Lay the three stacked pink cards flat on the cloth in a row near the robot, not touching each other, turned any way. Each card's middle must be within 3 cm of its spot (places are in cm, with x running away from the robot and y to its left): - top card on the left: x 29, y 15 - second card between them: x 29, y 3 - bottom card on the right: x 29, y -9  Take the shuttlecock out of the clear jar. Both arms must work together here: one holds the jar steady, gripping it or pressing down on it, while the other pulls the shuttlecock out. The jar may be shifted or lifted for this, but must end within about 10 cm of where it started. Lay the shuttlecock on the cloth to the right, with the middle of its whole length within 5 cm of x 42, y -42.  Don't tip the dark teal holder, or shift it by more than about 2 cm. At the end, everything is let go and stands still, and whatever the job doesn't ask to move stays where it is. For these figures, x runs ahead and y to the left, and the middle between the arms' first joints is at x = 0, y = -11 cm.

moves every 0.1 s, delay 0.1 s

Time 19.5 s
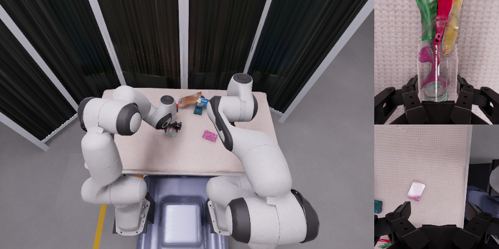C560 R552729379500600496499496400085e553643263 L477798409500600500600500498054e435650344

L500486487
L500479478
R496505503 L499473470500502500490
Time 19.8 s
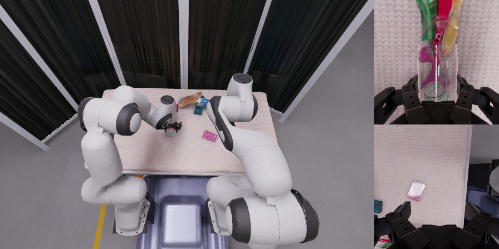C560 R552729379500600496499496400085e553643263 L477797408500600500600500498054e435649343

R492510507 L497470464500505500490
R480524517501500500490 L493474469500515501490
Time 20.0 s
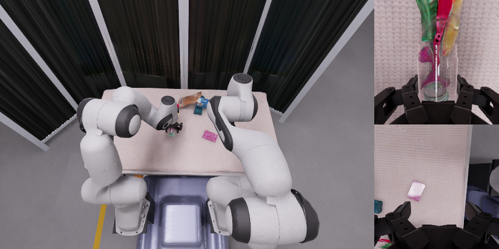C560 R552730379500600496499496400085e553643264 L479794405501600500600499497054e436647339

R468538527501500500490 L490480476499524501490
R456554534500501500483 L488486484499536501490
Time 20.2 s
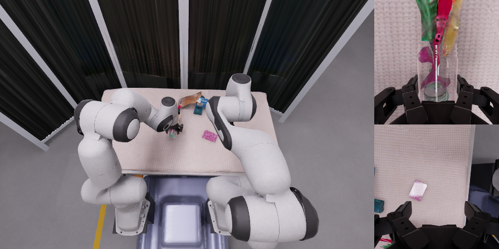C560 R550732383501600498500498400075e552641267 L479792402501600501599499487054e436645336

R449563539499501501491 L489491488498544501490
R446568542499501501484 L490494497498550501490
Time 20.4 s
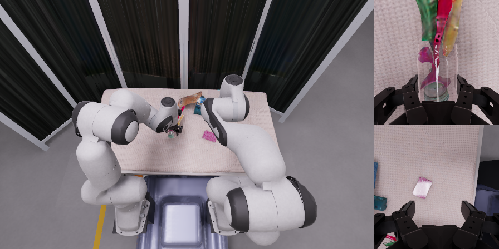C560 R542742389501600500501500400064e552638277 L478790401501600501592499461054e435644334

R445569543498502501491 L491495504498555502490
R446567545498502501484 L493496512498556502490
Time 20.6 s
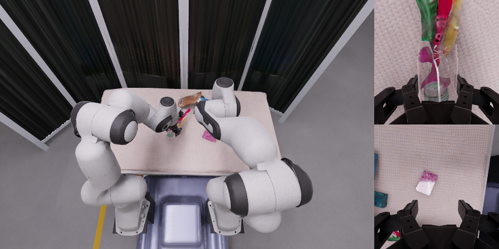C560 R536750393501600500501500400056e551636286 L478790401501600501582500443054e434644334

R445565547499502501491 L494497519499557502490
R451558543499502501488 L497498519498553501490
